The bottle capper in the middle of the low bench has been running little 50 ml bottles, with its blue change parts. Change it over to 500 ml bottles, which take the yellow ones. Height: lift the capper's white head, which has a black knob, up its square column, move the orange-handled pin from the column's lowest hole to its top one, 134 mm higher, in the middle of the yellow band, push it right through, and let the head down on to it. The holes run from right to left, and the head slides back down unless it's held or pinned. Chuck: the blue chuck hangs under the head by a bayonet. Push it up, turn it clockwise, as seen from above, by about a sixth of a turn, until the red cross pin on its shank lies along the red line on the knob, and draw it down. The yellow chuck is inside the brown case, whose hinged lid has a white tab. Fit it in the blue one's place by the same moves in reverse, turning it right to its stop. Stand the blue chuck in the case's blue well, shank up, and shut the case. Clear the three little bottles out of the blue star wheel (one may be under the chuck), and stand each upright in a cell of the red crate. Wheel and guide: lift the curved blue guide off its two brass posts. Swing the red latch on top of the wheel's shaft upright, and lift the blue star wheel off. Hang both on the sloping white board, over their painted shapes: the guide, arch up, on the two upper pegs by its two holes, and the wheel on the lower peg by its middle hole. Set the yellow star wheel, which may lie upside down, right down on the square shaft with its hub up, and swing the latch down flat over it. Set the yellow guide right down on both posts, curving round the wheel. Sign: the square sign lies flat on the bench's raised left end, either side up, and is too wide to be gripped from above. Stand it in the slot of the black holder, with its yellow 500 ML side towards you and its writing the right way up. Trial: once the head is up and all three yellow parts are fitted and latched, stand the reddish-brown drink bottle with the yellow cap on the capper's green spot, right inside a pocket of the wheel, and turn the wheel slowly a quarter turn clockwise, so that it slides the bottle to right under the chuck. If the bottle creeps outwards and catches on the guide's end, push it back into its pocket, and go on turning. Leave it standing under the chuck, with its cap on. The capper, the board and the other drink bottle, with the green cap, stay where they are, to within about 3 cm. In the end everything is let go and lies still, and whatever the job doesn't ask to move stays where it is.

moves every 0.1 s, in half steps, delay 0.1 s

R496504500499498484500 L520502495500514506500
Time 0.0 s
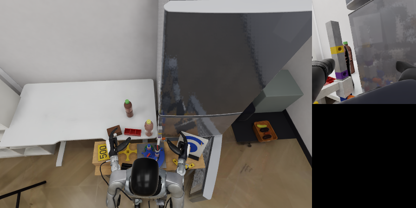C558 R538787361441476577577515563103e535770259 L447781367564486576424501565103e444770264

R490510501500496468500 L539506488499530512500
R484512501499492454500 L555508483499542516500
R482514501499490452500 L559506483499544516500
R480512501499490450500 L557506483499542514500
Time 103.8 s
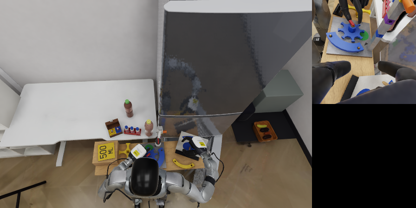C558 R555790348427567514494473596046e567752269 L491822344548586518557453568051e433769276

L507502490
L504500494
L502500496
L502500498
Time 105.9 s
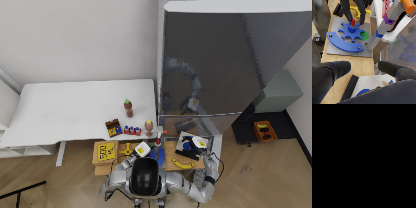C558 R555790348427567514494473596046e567752269 L498816346548586516559455567052e434770276

L501490512
L501490510
L501490510
L501492510
L501492510
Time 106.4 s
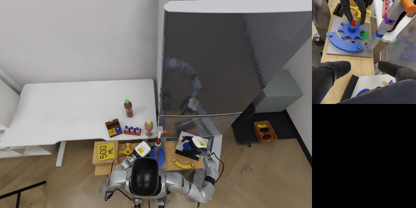C558 R555790348427567514494473596046e567752269 L498816346548586516558455568052e434770277

L500492508
L500492508
R479514485496496500509 L486476507500496496500
R458530468494492502509 L470458506498494496500
R442540459492490500506 L462444504498492494500
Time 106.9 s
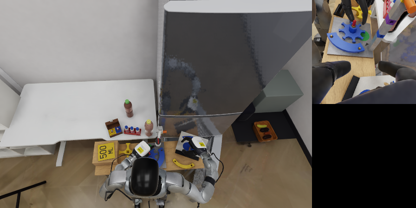C558 R554792346426566513494474596047e566753268 L497813347549585517556454569052e434769276

R454530470494492500500 L472470494496496498500
R451530479494492500500 L461482490490492495500
R443536481494490500500 L446486493484488493500
R429548476492488500500 L430482496481484489500
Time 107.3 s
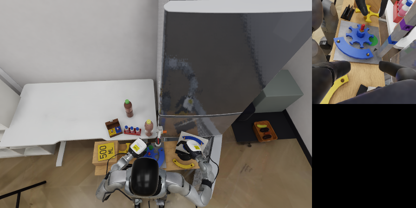C558 R546797341425566508490477597048e564754264 L491805349553583519550452572052e430766274

R447538481494490500500 L448488497486488493500
R445540487492490500500 L448488497486486493500
R437544491490490501500 L442486495483484491500
R421550492490488503500 L428482498481482489500
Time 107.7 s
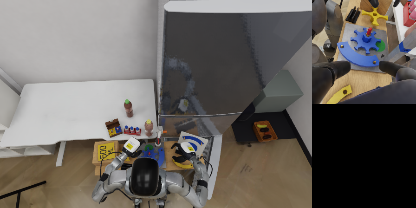C558 R536803339425566501485481597048e561757264 L482801350557580518539454580052e426763271

R442538493492490500500 L446488497486488493500
R442538499492490500500 L446486499486486493500
R434542506492488500500 L438484497483484491500
R420550510490486503500 L424480500481482489500
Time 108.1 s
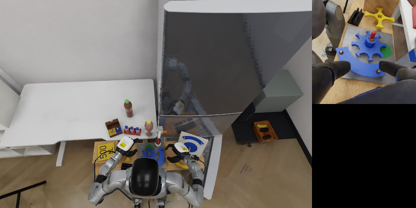C558 R527809340424565495481484597048e558761266 L473797351561577518528458586052e423759269

R440540501490490501500 L444486499488486493500
R444542505490490501500 L442486499488486493500
R439542515490490501500 L434486500484484493500
R423548526490486501500 L422478502481480489500
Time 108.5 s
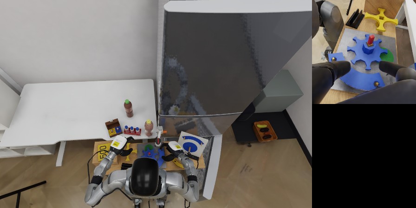C558 R518815343424564490476487596048e555766271 L464793352565574519517462591052e421754267

R443540511490490501500 L440486501486484493500
R446546495492492498500 L442486501488486495500
R445544487496492500500 L444486501488488497500
R439542489498492500500 L440486499488486495500
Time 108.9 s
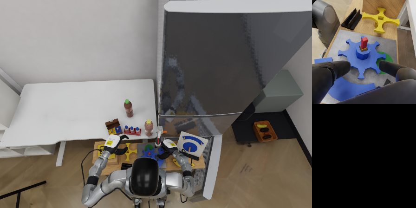C558 R509821346424563485474491596049e551770278 L455789353568570520506467594052e419750266

R447536489498492500500 L446488499490488495500
R451530489498492500500 L454492499490490499500
R463520490498492500500 L466498498492494502500
R471510492500492500500 L468498498492494502500
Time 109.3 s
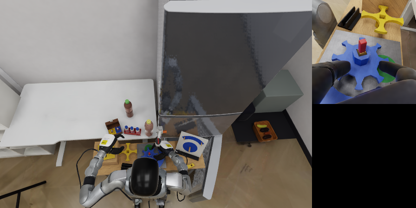C558 R503827346424563484473492596049e548772280 L449786353570568521498472596052e417748266

R477502491500494500500 L468498498494494502500
R477500491502494500500 L466498498494494502500
R478498493502494500500 L464500498492494502500
R478496493502492500500 L466500498492496502500
